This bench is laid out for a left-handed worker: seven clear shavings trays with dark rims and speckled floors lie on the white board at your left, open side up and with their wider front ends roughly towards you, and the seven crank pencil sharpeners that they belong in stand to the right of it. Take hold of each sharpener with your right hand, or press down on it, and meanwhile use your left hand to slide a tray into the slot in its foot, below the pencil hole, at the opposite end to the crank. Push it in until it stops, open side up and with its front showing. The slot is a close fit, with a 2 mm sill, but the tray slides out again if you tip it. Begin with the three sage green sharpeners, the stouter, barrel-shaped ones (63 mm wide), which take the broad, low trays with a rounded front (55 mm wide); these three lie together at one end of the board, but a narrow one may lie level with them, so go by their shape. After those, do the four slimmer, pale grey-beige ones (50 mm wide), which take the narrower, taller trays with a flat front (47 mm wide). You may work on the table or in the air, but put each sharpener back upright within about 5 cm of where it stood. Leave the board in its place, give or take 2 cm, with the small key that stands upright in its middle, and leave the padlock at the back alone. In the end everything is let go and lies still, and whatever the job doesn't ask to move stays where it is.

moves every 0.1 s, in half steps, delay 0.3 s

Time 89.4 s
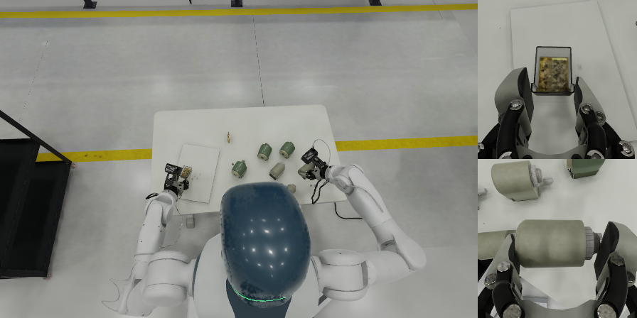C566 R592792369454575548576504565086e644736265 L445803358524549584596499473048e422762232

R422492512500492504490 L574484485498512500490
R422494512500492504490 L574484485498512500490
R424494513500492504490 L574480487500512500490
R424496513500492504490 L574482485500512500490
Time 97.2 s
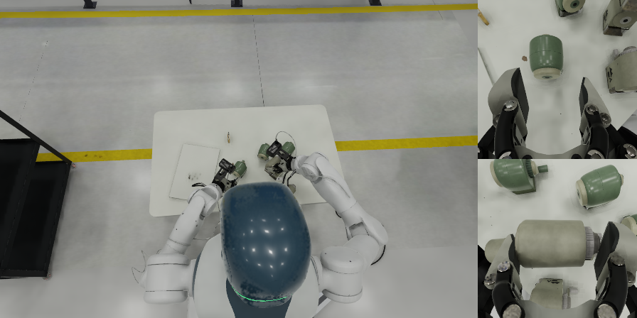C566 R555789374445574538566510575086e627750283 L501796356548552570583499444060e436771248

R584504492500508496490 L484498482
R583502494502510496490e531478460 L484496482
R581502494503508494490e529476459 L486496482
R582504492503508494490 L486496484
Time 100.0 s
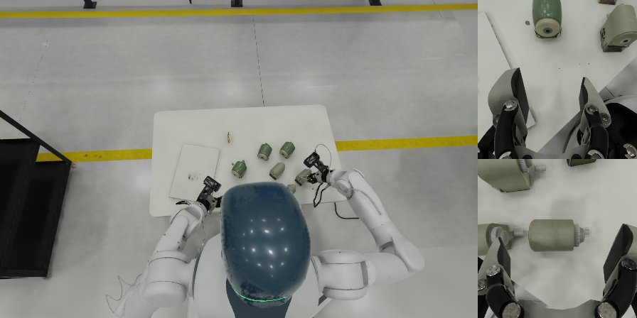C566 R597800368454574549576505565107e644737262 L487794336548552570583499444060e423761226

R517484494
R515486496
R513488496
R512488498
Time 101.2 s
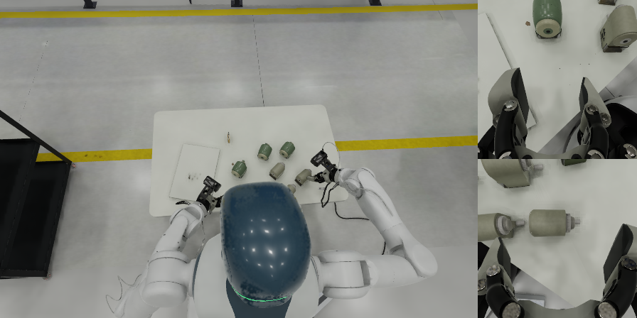C566 R602792366454575548576504565107e648730260 L487794336548552570583499444060e423761226

hold
hold
hold
hold
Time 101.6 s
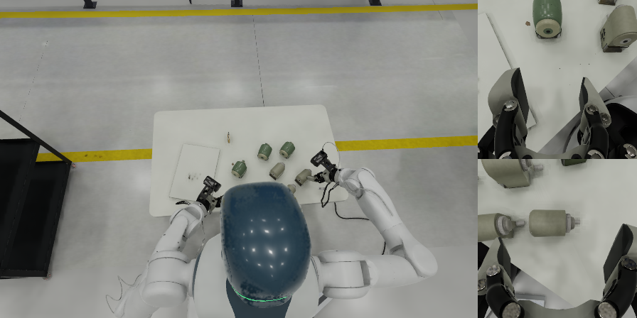C566 R602792366454574549576504565107e648730260 L487794336548552570583499444060e423761226

hold
hold
hold
hold
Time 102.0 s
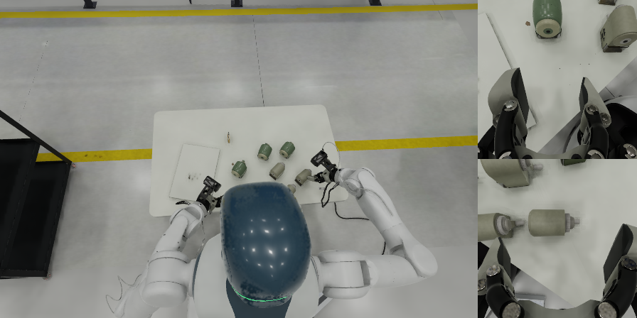C566 R602792366454575549576504565107e648730260 L487794336548552570583499444060e423761226

hold
hold
hold
hold
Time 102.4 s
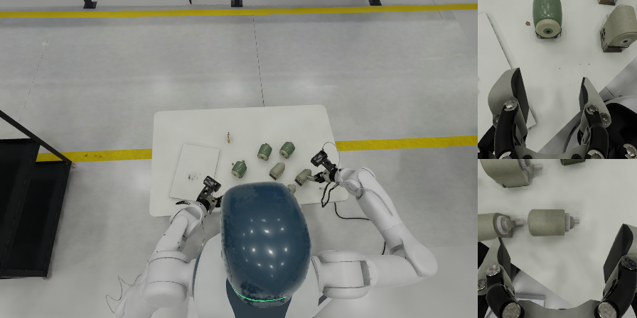C566 R602792366455575549576504565107e648730260 L487794336548552570583499444060e423761226

done
